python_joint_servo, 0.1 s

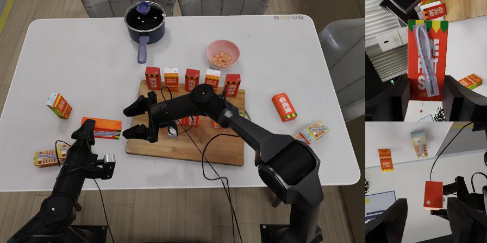R joints 37 116 -88 80 56 85, 295 147 215, -12 93 -35, -99 -7 15, 54. L joints -33 44 -19 91 30 9, 267 247 233, 96 -4 -29, -25 36 -90, 41. Camera -9 -1 863, 43 0 -90, -1 -100 0
right.servo_j([0.638, 2.018, -1.539, 1.397, 0.982, 1.476])
right.gripper.move(0.054)
left.servo_j([-0.577, 0.766, -0.339, 1.592, 0.518, 0.152])
left.gripper.move(0.041)

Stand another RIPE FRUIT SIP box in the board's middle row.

right.servo_j([0.637, 2.026, -1.533, 1.420, 1.013, 1.500])
left.servo_j([-0.596, 0.795, -0.336, 1.647, 0.579, 0.125])
left.gripper.move(0.035)
